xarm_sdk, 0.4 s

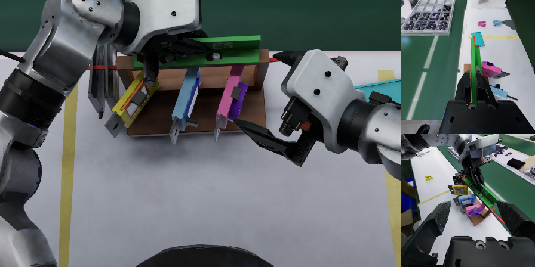R 273 -56 224, 46 75 -48, 85 -53 -1, 82. L 353 6 160, 4 -76 -65, -100 -4 -1, 6. Camera 87 5 847, 22 1 -98, 0 -100 -1
right.set_servo_cartesian([273.3, -56.2, 224.3, -179.1, -61.0, 57.4])
right.set_gripper_position(843)
left.set_servo_cartesian([353.0, 5.6, 159.9, -179.4, -49.6, -87.9])
left.set_gripper_position(62)

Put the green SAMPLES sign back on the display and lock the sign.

right.set_servo_cartesian([273.4, -56.3, 224.3, -179.1, -61.0, 57.4])
right.set_gripper_position(850)
left.set_servo_cartesian([351.7, 9.9, 160.3, -180.0, -49.9, -87.8])
left.set_gripper_position(19)
